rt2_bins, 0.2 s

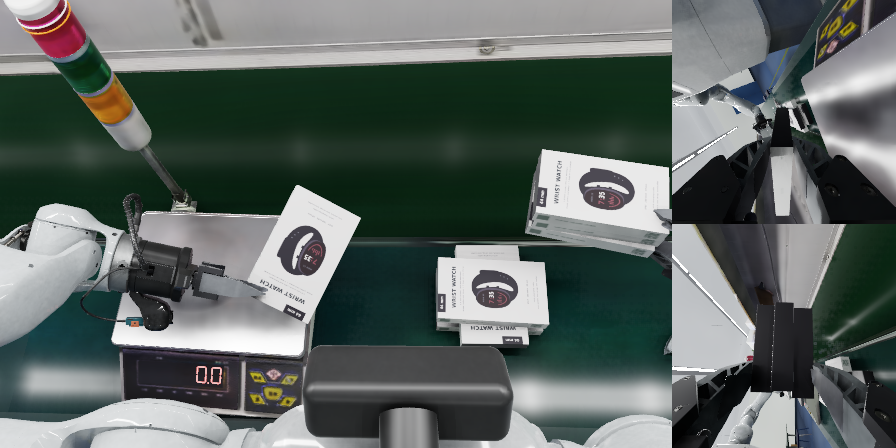R 332 -338 199, 56 83 1, 0 0 -100, 65. L 252 188 190, -9 -94 -33, 43 27 -86, 22. Camera -3 9 907, 44 9 -89, 4 -100 -8

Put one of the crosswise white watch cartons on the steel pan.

0 128 128 128 128 128 128 175 127 174 127 128 158 158 255
